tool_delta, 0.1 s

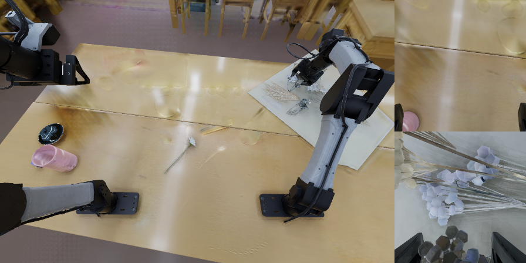R 481 572 583, 0 93 37, 72 26 -64, 57. L -344 306 312, 3 89 45, 100 -2 -2, 98. Camera 617, -1 89 46, 100 1 0

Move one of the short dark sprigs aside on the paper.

R501497498500500500457 L500500500
